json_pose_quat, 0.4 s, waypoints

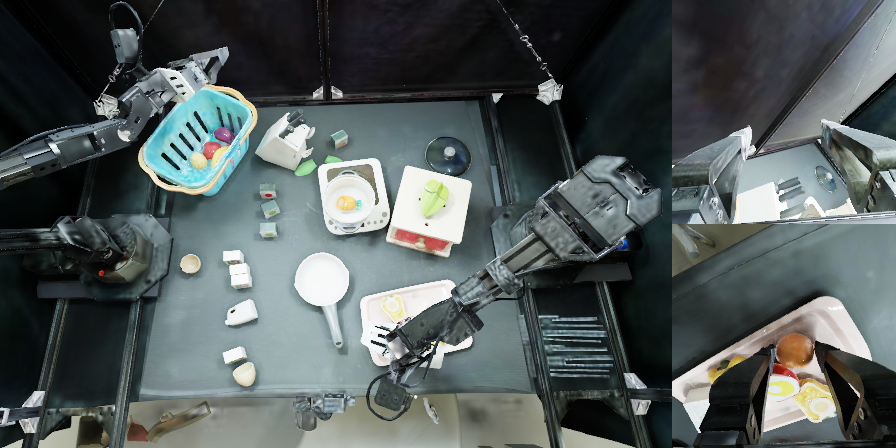R -210 -132 19, -1 -1 -100, 35 94 -1, 36. L 292 203 314, 79 -61 -5, -46 -65 60, 68. Camera -267 -13 872, 36 0 -93, -3 -100 -1
{"right": {"position": [-0.210, -0.132, 0.019], "rotation": [0.004, -0.176, -0.984, 0.004], "gripper": 0.036}, "left": {"position": [0.292, 0.203, 0.314], "rotation": [0.416, 0.724, -0.005, 0.550], "gripper": 0.068}}

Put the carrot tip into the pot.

{"right": {"position": [-0.203, -0.130, 0.071], "rotation": [0.003, -0.196, -0.981, 0.002], "gripper": 0.000}}
